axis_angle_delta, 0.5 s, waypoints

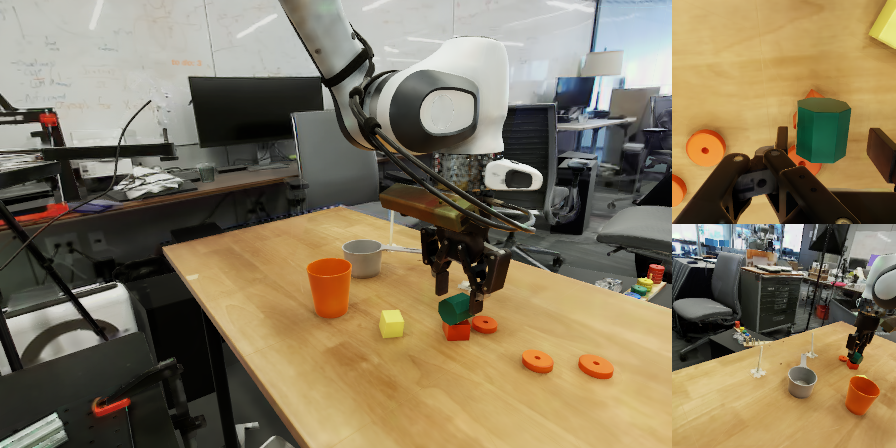R 599 -23 60, -1 0 -100, 4 100 0, 63. Camera 198 -342 337, 50 81 -30, 84 -54 -5

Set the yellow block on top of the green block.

position: -5.7 4.5 2.6; rotation: -0.02 -0.02 -1.00 18.5; gripper: 6.2
